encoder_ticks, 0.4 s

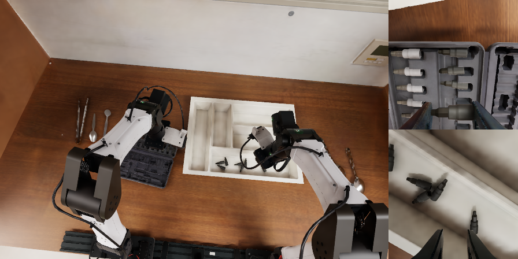R joints 7 98 68 -53 -7 -26, 323 -188 89, 9 13 -99, 55 -83 -6, 22. L joints -12 108 79 -57 5 87, 355 167 77, 4 -11 -99, -99 13 -5, 33. Camera 58 35 845, 43 3 -90, 10 -99 2
2130,3158,2818,1443,1972,1747,22,1917,3275,2950,1403,2102,3034,33

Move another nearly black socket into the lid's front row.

2110,3133,2755,1494,2032,1711,21,1930,3296,2950,1412,2044,3059,28
